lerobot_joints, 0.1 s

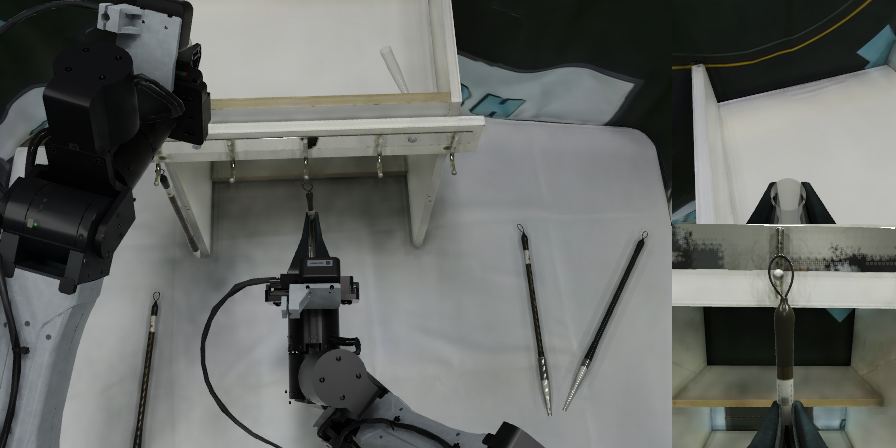R joints 52 118 66 72 49 -17, 418 27 261, 97 1 23, 1 -100 1, 6. L joints -17 115 143 -48 0 0, 527 145 436, 90 -26 -36, -28 -96 0, 12. Camera 79 3 1058, 39 0 -92, -1 -100 0
{"right_j1.pos": 51.9, "right_j2.pos": 118.4, "right_j3.pos": 66.4, "right_j4.pos": 72.5, "right_j5.pos": 49.2, "right_j6.pos": -16.7, "right_grip.pos": 6, "left_j1.pos": -16.6, "left_j2.pos": 115.3, "left_j3.pos": 142.8, "left_j4.pos": -48.5, "left_j5.pos": -0.3, "left_j6.pos": 0.0, "left_grip.pos": 12}

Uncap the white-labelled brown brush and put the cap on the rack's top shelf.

{"right_j1.pos": 51.9, "right_j2.pos": 118.4, "right_j3.pos": 66.4, "right_j4.pos": 72.5, "right_j5.pos": 49.2, "right_j6.pos": -16.7, "right_grip.pos": 0, "left_j1.pos": -16.5, "left_j2.pos": 116.9, "left_j3.pos": 143.8, "left_j4.pos": -53.0, "left_j5.pos": -0.2, "left_j6.pos": 0.2, "left_grip.pos": 0}
